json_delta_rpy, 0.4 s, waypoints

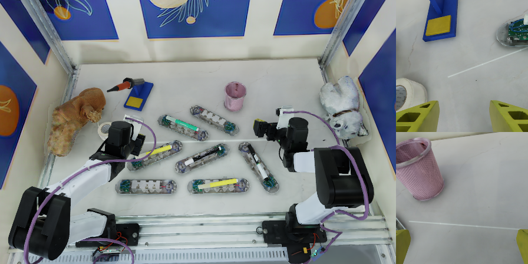R 386 -269 81, 88 22 -42, 16 -97 -17, 93. L 333 239 95, 78 -3 -63, -25 -93 -27, 43. Camera -164 -6 956, 50 1 -86, -2 -100 -2

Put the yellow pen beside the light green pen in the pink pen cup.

{"left": {"position": {"x": -24.5, "y": -50.4, "z": 6.4}, "rotation": {"roll": 9.6, "pitch": 23.5, "yaw": -21.1}, "grip": 0.45}}
